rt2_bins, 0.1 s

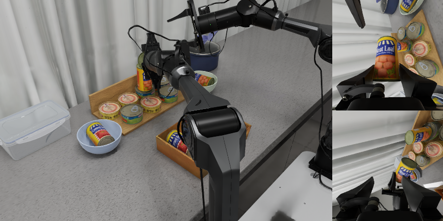R 478 -64 293, 70 65 -29, -36 -3 -93, 68. L 497 26 222, 81 -42 -40, -35 21 -91, 54. Camera -145 590 623, 58 -58 -57, -71 -71 0

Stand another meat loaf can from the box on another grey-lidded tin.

0 128 128 128 128 128 128 79 130 129 128 125 129 129 221
